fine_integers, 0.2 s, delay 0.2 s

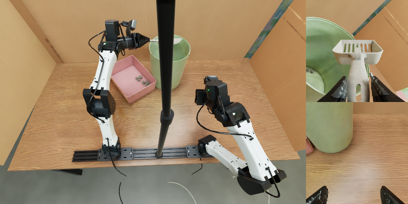R 223 -211 309, 81 -1 -58, -1 -100 0, 51. L 486 59 410, 42 -88 -21, -60 -44 66, 21. Camera -189 48 909, 51 -2 -86, -3 -100 0
22307,-21056,30885,27914,-116,14373,5060,48615,5928,40955,18402,-3560,8987,2132

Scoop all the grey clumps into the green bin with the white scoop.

22332,-21071,30891,27909,-135,14380,5149,48132,10655,40547,18433,-7175,12070,0
